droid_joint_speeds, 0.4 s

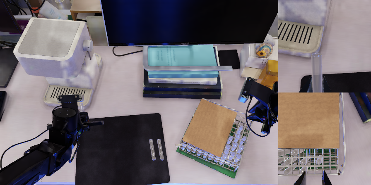R joints -11 105 97 -73 -27 -73, 384 -293 161, 17 41 -90, 91 -43 -2, 17. L joints -15 88 43 11 -12 -12, 417 226 97, 81 -1 -59, 3 -100 6, 10. Camera 3 -1 866, 54 4 -84, 2 -100 -4

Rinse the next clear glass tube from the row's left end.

[0.00, 0.00, 0.00, 0.00, 0.00, 0.00, 0.79, 0.34, 0.18, -0.05, 0.54, 0.29, 0.23, 0.96]
